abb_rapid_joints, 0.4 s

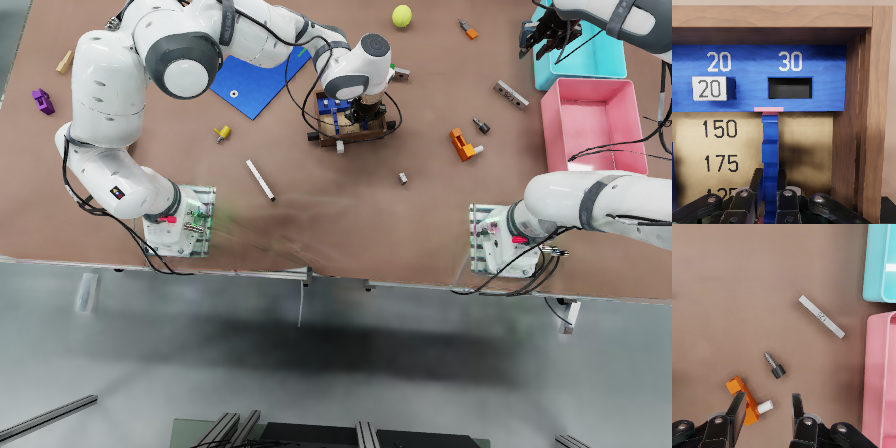R joints 5 -27 3 -143 2 117 8, 398 -465 290, 0 1 -100, 0 -100 -1, 38. L joints -42 40 -20 -100 15 138 -82, 324 -55 24, 0 0 -100, 21 -98 0, 12. Camera -246 9 1035, 22 1 -98, 6 -100 0
T_ROB_R: MoveAbsJ [4.6,-27.4,3.4,-142.9,1.7,116.5,7.5], vmax, fine, tool0;
T_ROB_R: g_MoveTo 38.0;
T_ROB_L: MoveAbsJ [-42.3,40.4,-19.6,-100.1,14.8,138.1,-81.8], vmax, fine, tool0;
T_ROB_L: g_MoveTo 11.9;

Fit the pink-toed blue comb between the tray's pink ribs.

T_ROB_R: g_MoveTo 37.5;
T_ROB_L: MoveAbsJ [-42.6,40.5,-19.5,-99.9,14.7,138.1,-81.8], vmax, fine, tool0;
T_ROB_L: g_MoveTo 26.4;
